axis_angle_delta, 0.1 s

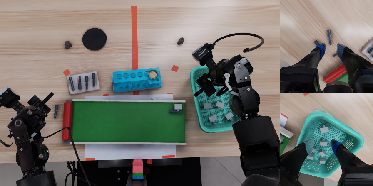R 325 -228 77, 11 4 -99, 60 -80 4, 39. L 247 315 69, 28 26 -92, 71 -70 2, 25. Camera 159 3 856, 16 -2 -99, -3 -100 1

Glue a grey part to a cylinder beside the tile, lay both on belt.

right position: 0.4 0.0 -1.0; rotation: -0.25 0.61 0.75 4.5; gripper: 3.9
left position: 0.2 0.2 -0.7; rotation: -0.10 0.20 0.97 4.4; gripper: 2.4
